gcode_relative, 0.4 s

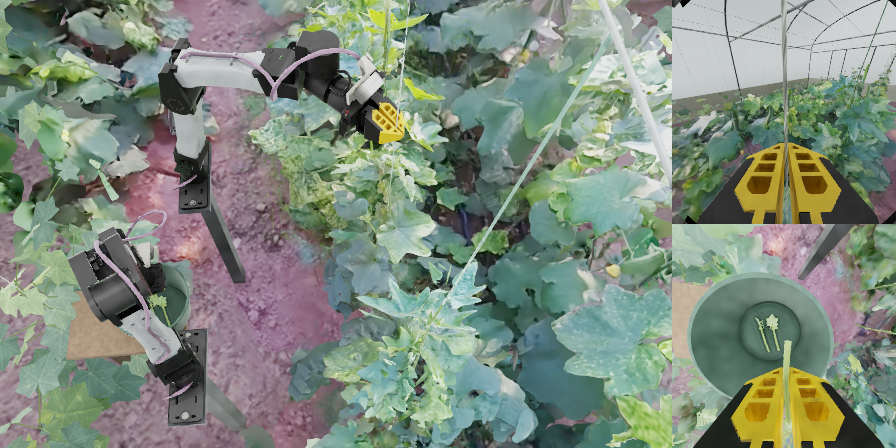R -106 -23 689, 3 15 -99, 98 19 6, 4. L 462 9 1225, 71 -70 -2, -70 -71 1, 3. Camera 324 -575 2046, 2 45 -89, 100 -8 -2

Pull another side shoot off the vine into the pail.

T1 G91 G1 X-15.1 Y1.0 Z-55.0 A0.3 B-0.2 C-0.1 S0.0
T2 G91 G1 X0.0 Y0.0 Z0.0 A0.0 B0.0 C0.0 S0.0
